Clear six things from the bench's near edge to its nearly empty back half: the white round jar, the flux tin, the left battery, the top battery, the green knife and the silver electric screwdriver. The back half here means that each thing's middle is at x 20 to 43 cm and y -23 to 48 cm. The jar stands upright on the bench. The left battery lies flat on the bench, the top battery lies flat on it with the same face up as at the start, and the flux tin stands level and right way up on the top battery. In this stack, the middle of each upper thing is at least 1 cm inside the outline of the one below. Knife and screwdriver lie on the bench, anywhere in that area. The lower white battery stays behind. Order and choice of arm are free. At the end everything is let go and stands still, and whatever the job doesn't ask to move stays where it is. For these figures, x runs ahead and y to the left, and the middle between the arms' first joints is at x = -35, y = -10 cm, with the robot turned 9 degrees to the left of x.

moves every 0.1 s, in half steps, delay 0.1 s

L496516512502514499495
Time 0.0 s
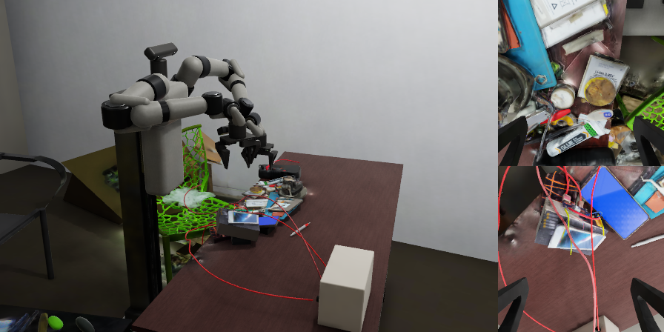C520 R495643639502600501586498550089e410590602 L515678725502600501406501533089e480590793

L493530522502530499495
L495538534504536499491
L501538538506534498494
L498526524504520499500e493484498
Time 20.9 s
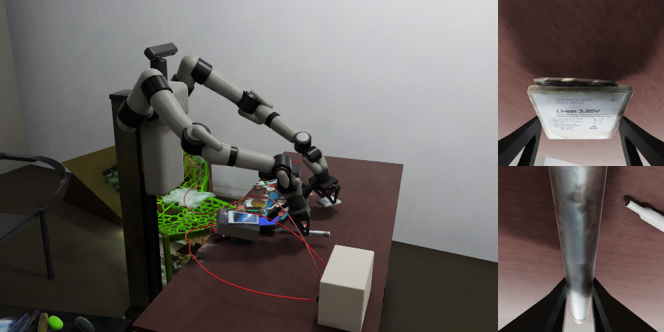C520 R552701628534594493517501599020e462617630 L580699692529594518449499586066e502613737

R499516498 L502526499
R499518496 L503524501
R497518497 L497524499
R495516498 L497522499
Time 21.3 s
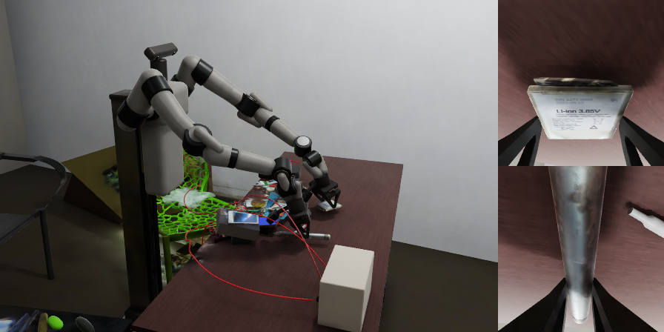C520 R553703628534594493517501599020e463618631 L581702692530594518449500586066e502615734

R497508499 L500514500
R499508498 L501512502
R499512498 L498514501
R497514499 L499518503
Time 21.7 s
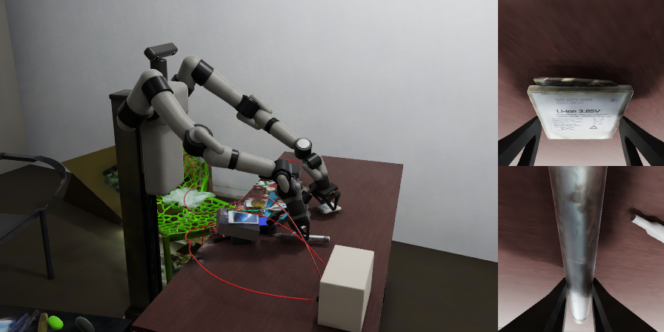C520 R553705628534594493517501599020e463619632 L581704691529594518449500586066e502616732

R496512499 L499518503
R497508497501500502515 L499512503500502500517
R499504496501500502515 L498508501500502500517
R497504499503500501514 L498506501500502500515
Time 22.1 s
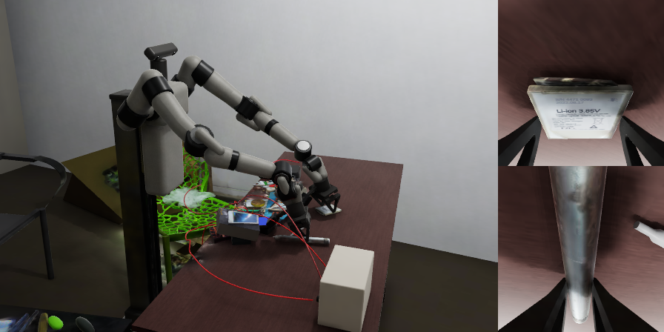C520 R553706628534594494517501599032e464619633 L581706691530594518449500586079e501617731

R496504499 L499506503
R494504496 L499506503
R496504495 L499506503
R497502497 L499504503
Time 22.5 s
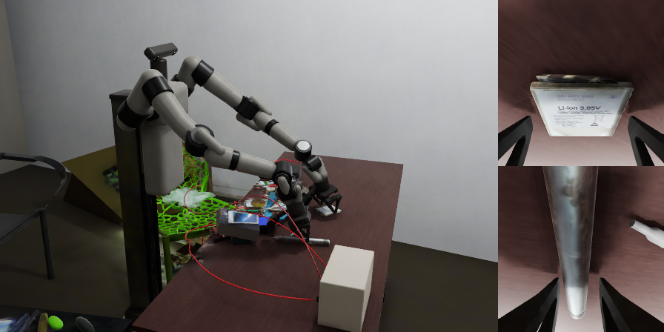C520 R553706629534594494517500599034e464619633 L581706691530594517450500586081e501617731

R497502497 L499504503
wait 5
R500478500 L500474500
R500456500 L500448500
R497426497 L494414502499502498500
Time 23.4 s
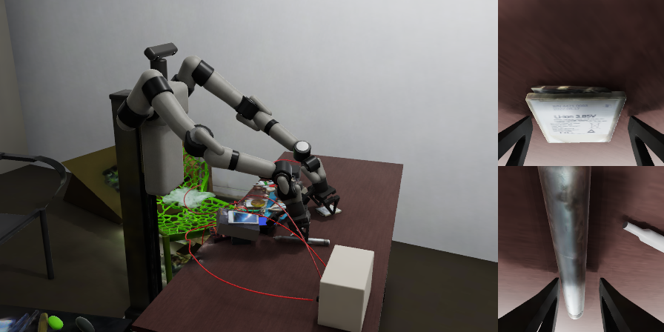C520 R552705630534594497517498599034e463619631 L578706691528594517451499587081e502615734

R496406499 L492390507499506496500
R491404503495500498500 L483404511499506498500
R487410505493502498500 L482420515501504497500
R486432503 L466440512502506499496
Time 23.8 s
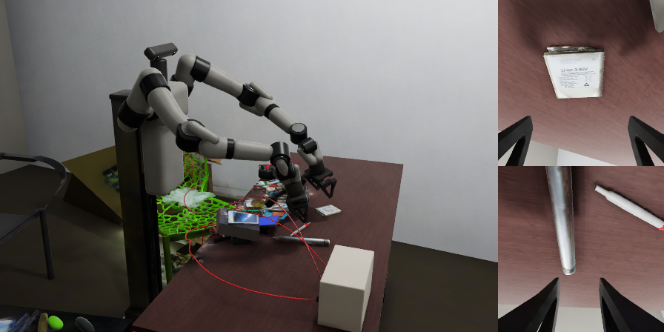C520 R551687633535594496517498599034e458612624 L575688691530594515456500590081e503605746

R489448500 L450452510500508500500
R492474495 L440466511500508500495
R495492493 L439476514500508500500
R498500494 L436486512500506500500
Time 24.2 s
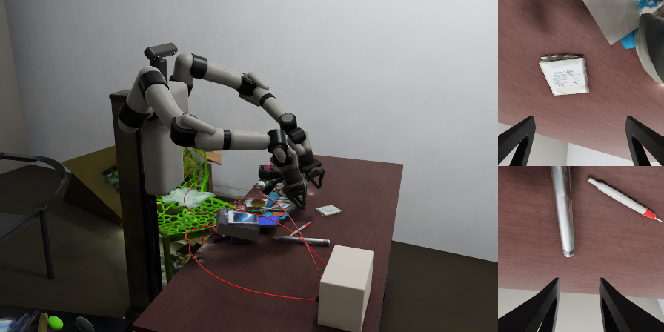C520 R550678634535594495517499599034e455607621 L564680692531594513464500593076e501598756

R499502496 L434492511500506500500
L431496508500506500500
L432494507498506501500
L434492507497506499500
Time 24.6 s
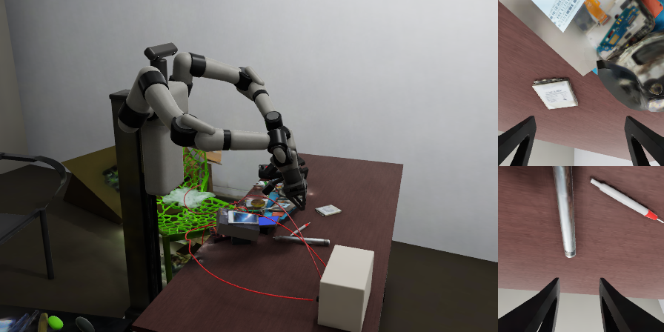C520 R549679634535594494517499599034e455607621 L550680694532594511470499595075e498593763

L435494509497506499500
L432494507500508500495
L436492506499506498495
L436492506499506498500
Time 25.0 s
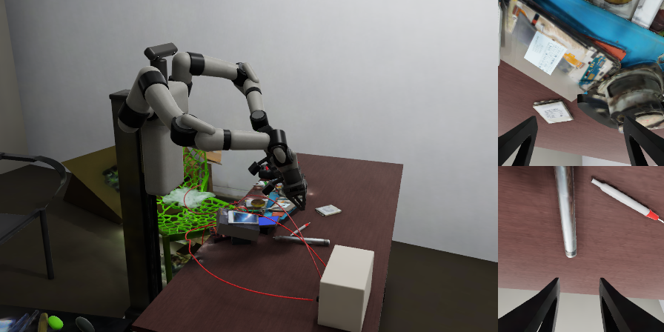C520 R549679633535594494517500599034e455607621 L535680695532594509475499597071e496590768

L434494507499508498500
L434494507499508498500
L436494504499508498500
L436502504499508498495
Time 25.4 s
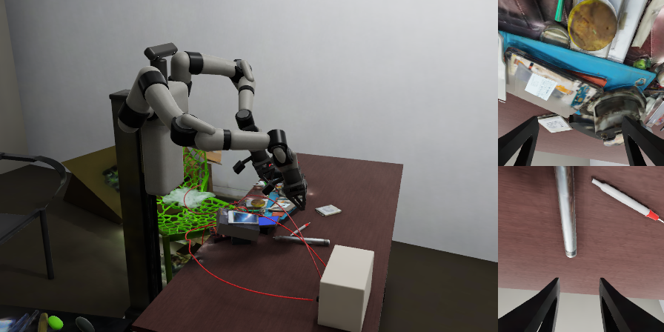C520 R549679633535594494517500599034e455607621 L521680696532594507482499598070e493587771

L440510505499508498495
L463506503
L477512500497504499500
L480518499
